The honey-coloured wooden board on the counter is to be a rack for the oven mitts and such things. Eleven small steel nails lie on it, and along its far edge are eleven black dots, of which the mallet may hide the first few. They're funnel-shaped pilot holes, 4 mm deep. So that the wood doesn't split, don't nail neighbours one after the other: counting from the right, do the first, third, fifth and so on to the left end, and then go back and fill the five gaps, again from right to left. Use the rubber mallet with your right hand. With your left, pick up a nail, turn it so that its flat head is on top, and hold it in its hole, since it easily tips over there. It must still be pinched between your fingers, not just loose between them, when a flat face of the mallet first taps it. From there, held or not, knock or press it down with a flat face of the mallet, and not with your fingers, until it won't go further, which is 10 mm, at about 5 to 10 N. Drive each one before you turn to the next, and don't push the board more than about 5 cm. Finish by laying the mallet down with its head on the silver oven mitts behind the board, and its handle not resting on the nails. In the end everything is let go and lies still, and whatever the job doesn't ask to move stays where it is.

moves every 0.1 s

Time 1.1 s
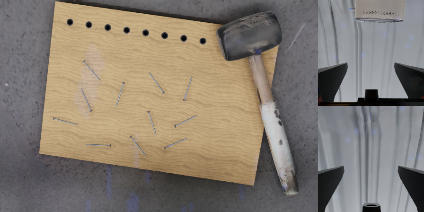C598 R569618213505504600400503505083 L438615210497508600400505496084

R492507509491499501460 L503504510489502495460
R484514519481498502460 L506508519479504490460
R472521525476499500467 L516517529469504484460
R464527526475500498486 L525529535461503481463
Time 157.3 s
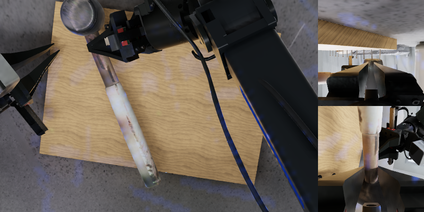C598 R470659252413543477460410484020 L455669252574537557438502579009

R501504500
R502493500 L490495494498500501500
R501482500 L481490488495500503500
R501477500 L469483480492500503500
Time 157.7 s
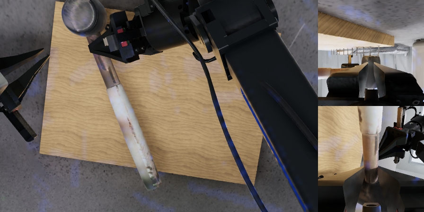C598 R471659251414546477456411486020 L451666249573541556438503578009

R499473500 L463481474489500503500
R511470503506499500490 L464480471488501500500
R522466507513499498490 L467481471489502498500
R532465518522498492490 L476485475491502496500
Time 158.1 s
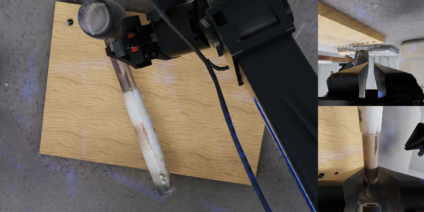C598 R479658251422560481442420483020 L435657241571548551437512577009

R533463527529497489490 L483487481492502495500
R530467531531495486490 L494493489495502496500
R525471533531493485490 L500497494498501497500
R522476535529492482490 L503501497
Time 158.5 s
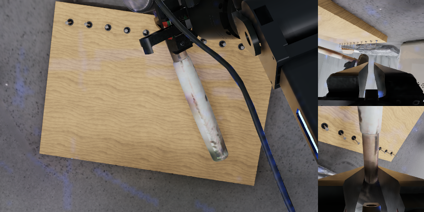C598 R495656262446584502423451460020 L432655237573548548438518577009

R520478537528492481490 L502501499
R518480540527492480490
R516483541526492479490
R515489542524491477490
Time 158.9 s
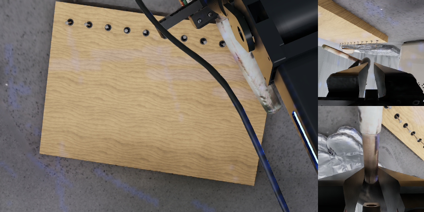C598 R507656275478594525416495446020 L432655237574548548438518577009

R515493542522492475490
R512496540520493475490
R510497539519493475490
R504499532514494484490
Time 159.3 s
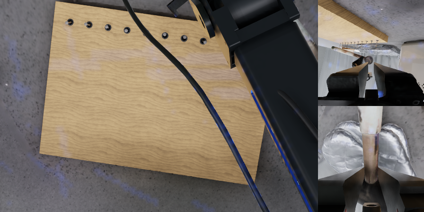C598 R515662285512591540427536442020 L432655237574547548439518577009

R500500527511496493490
R494492520508497501490
R492484517508497504490
R491481514507497505490
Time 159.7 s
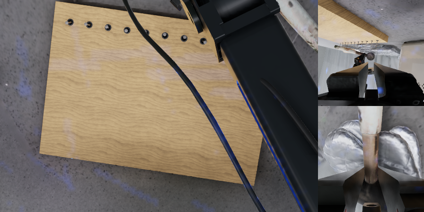C598 R516666288518588543431543441020 L432655237574547548439518577009

R490481513506498505490
R490480513506498505490
R491481512506498505490
R492486509504498505490
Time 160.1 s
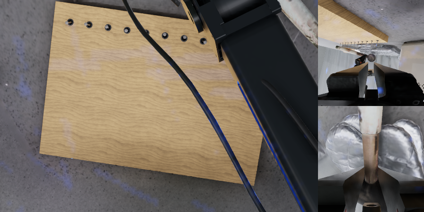C598 R515664289516587546431543442020 L432655237574547548439518577009

R494489506503499504490
R496493504502499502490
R498496502
R498498501
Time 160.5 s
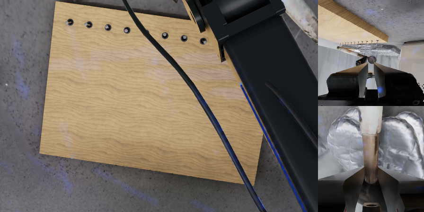C598 R514662291513587548430542442020 L432655237574547548439519577009

R498498501
hold
R500502499
R501502499
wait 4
R500508499
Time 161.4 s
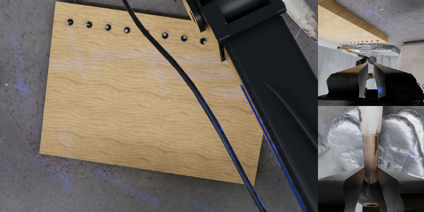C598 R514662291513587548430542442020 L432655237574547548439519577009

R500514499
R499512501
R499510502
R499511502
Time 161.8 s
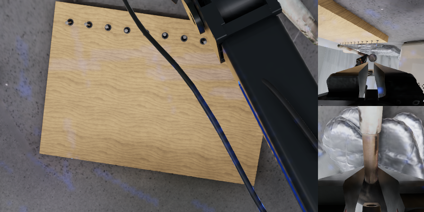C598 R514666291513587548430542442020 L432655237574547548439519577009

R500512501
R500511501
R500511500
R500513500
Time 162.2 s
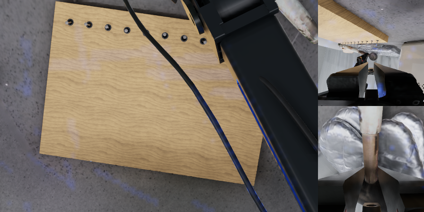C598 R514668291512586549430543443020 L432655237574547548439519577009

R501512499
R501511499
R500512498
R500512497
